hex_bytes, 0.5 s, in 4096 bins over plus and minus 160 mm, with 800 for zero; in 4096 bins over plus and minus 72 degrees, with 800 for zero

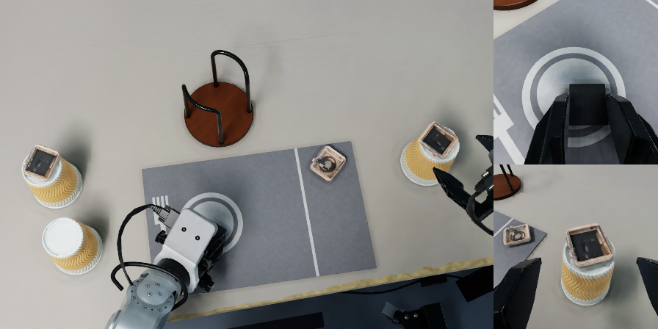R 278 825 279, -53 45 72, 81 1 59, 71. L -50 919 198, 41 65 64, 85 -1 -53, 29. Camera 938, 0 95 31, 100 0 0

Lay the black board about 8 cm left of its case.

8008008008008008002388087F67FE7FF80080AFFF
